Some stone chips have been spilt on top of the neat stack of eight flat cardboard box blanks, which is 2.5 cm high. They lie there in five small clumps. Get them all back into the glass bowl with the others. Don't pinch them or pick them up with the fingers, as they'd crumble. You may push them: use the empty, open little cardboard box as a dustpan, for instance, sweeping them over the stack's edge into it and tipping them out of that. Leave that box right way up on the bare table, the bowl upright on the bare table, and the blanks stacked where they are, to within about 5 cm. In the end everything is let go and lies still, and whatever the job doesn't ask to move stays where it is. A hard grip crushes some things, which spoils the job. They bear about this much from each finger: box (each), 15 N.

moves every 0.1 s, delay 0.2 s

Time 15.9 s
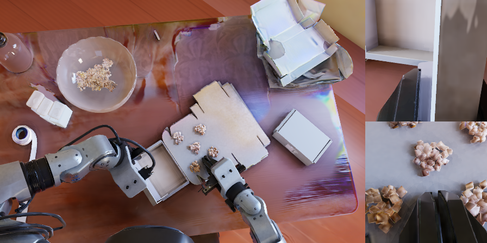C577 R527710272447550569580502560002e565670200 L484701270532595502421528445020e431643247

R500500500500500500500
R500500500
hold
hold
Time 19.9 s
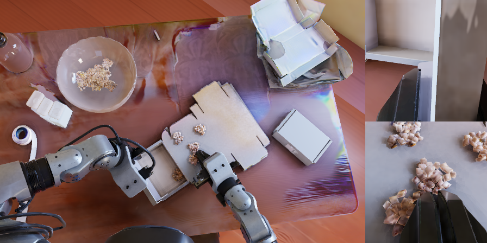C577 R522710275451550571583502556002e561674202 L484701270532595502421528445020e431643247

R464500485
R473495489
R482492491
R501488504500497500500
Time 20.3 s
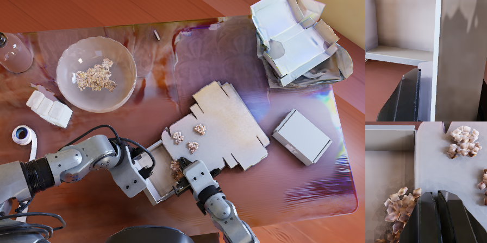C577 R512710271451550571583502556002e557676201 L484701270532595502421528445020e431643247

R515485516501495500500
R518488518500495501500
R519492520500495502500
R524499522500495502500
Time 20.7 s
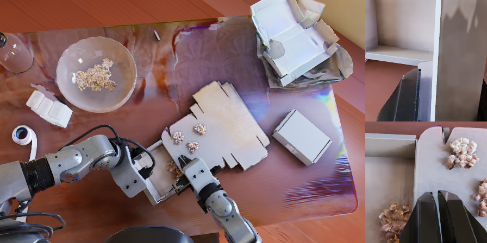C577 R513707273449551570581500559002e559675203 L484701270532595502421528445020e431643247

R522499521501495501500
R523499522501495502500
R526499524501494501500
R524499522501496501500
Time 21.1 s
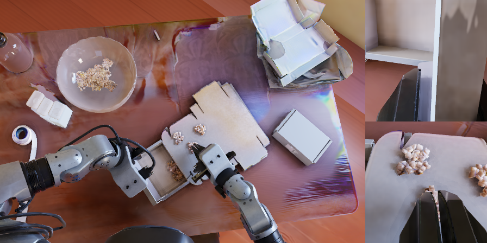C577 R521706279446551566578501563002e563674208 L484701270532595502421528445020e431643247

R514506512
R503513504
R496510500
R491506498
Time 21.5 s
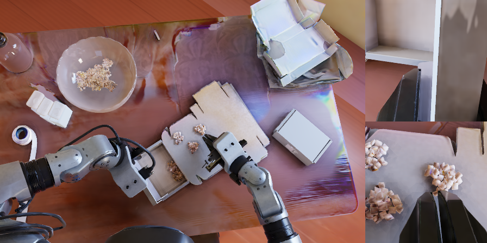C577 R528708286442551564575502567002e565672213 L484701270532595502421528445020e431643247

R483500493
R475500488
R471500484
R469500484
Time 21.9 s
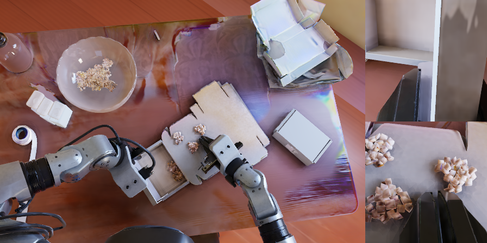C577 R526710285442550564575502566002e563673212 L484701270532595502421528445020e431643247

R469500483
R469499483
R469499483
R468499483
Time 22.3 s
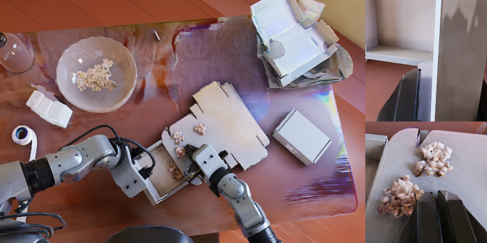C577 R515710279442550564575502566002e560675209 L484701270532595502421528445020e431643247

R477496487
R484492491
R497490509500493500500
R506490525501488500500
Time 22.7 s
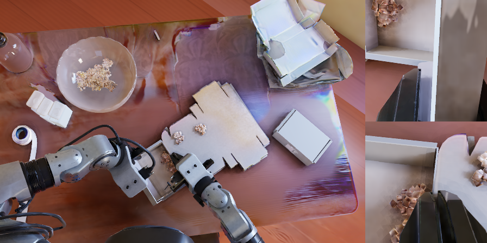C577 R507710274442550564575502566002e557677208 L484701270532595502421528445020e431643247

R512492533500487501500
R510497523499491501500
R507497519500493502500
R506496518500493501500
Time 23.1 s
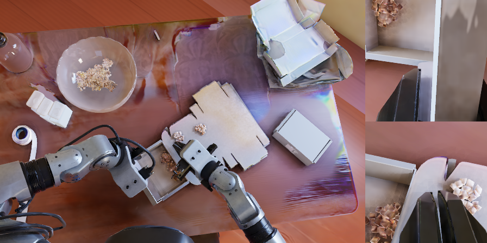C577 R509707280436551558567500574002e560676215 L484701270532595502421528445020e431643247

R507495519501493501500
R506496516501495501500
R505496513501496501500
R504495512501496501500
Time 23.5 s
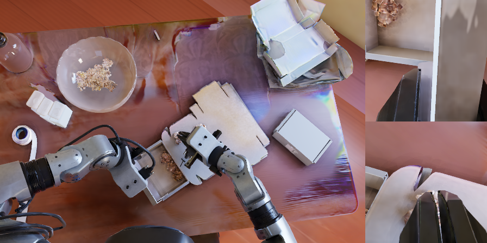C577 R512707287430551551560502580002e561674222 L484701270532595502421528445020e431643247

R503495511501497501500
R502495510501497501500
R502495510502497501500
R502494511502497501500
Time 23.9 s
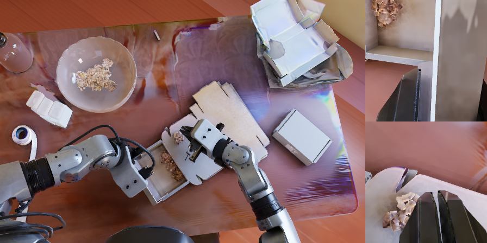C577 R513706290428551548557503582002e561673226 L484701270532595502421528445020e431643247

R502495509
R501495506
R500495504
R499494505
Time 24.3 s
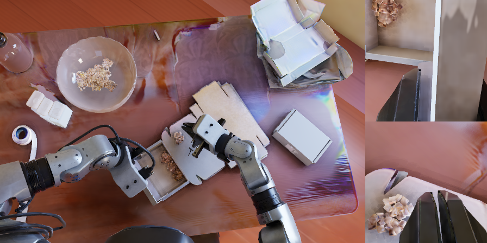C577 R514706292427551545554503584002e560672228 L484701270532595502421528445020e431643247

R499495504
R499495504
R499496503
R499497502
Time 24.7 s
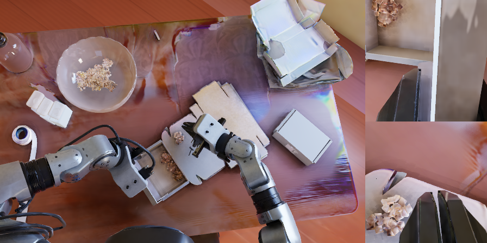C577 R514706293427551545554503584002e560672228 L484701270532595502421528445020e431643247

R500498501
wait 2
R498509501501496499500
R496518502501493499500
R495519498500495498500
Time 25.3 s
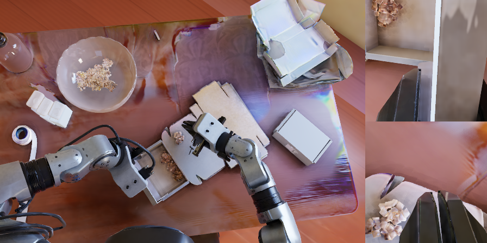C577 R514705294426549546554502584002e560672229 L484701270532595502421528445020e431643247

R495514492499497498500
R489505484
R482502478
R478501474
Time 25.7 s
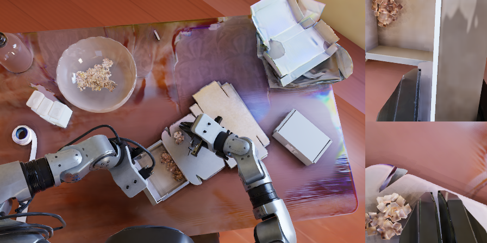C577 R512709293424550542549502587002e558672230 L484701270532595502421528445020e431643247

R478501475
R477500475
R477501474
R483497481
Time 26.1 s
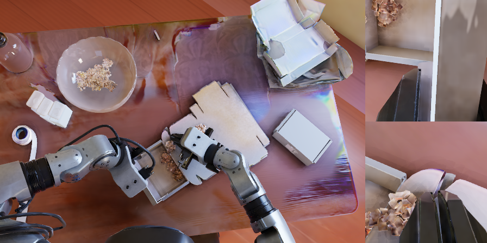C577 R506709285424550542549502587002e559674225 L484701270532595502421528445020e431643247

R489493488
R507491502500502500500
R522492511499504500500
R524494514499505500500
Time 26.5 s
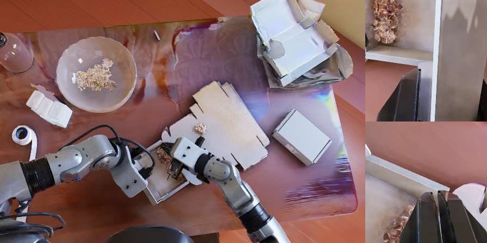C577 R502707280424550542549501587002e559675222 L484701270532595502421528445020e431643247

R526497517499505500500
R529499519499505500500
R528500518499505500500
R528501518499505501500
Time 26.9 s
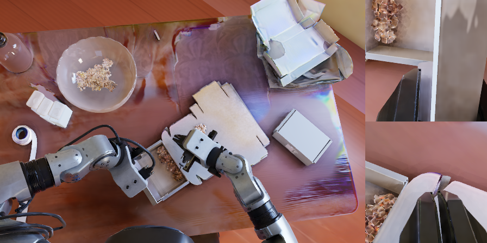C577 R510705286427550546554500584002e561673223 L484701270532595502421528445020e431643247

R531502520500506501500
R529503518500505500500
R530503518500505500500
R532502520499506500500
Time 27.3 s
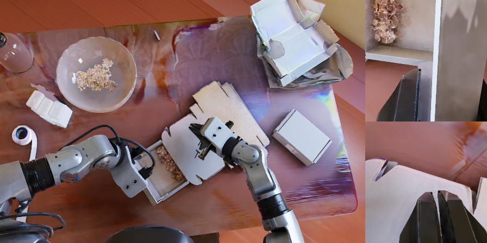C577 R520705293430550551559501581002e562671225 L484701270532595502421528445020e431643247

R529503518499506500500
R517510509499504500500
R506518501
R498515496
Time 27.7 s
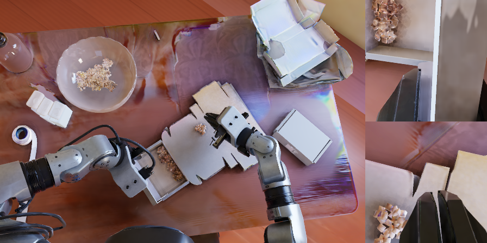C577 R528705299432550554563501578002e562670229 L484701270532595502421528445020e431643247

R495510494
R487504487
R478503482
R474502478
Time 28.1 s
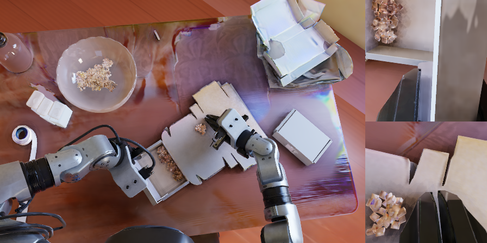C577 R529709298433549555564502576002e561671228 L484701270532595502421528445020e431643247

R472501478
R473501478
R472501478
R472501478
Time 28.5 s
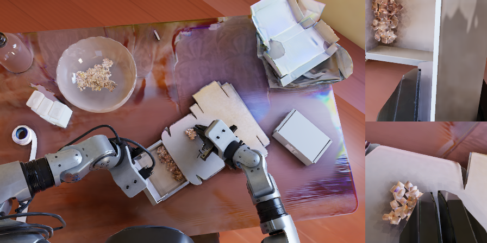C577 R521710291433549555564502576002e561673222 L484701270532595502421528445020e431643247

R472501477
R472501476
R472502476
R473502476
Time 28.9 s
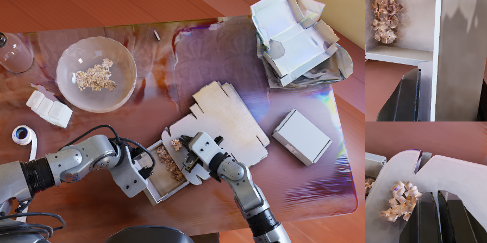C577 R512709284433549555565502576002e560675217 L484701270532595502421528445020e431643247

R472502475
R479498481
R487494487
R507491498499500499500
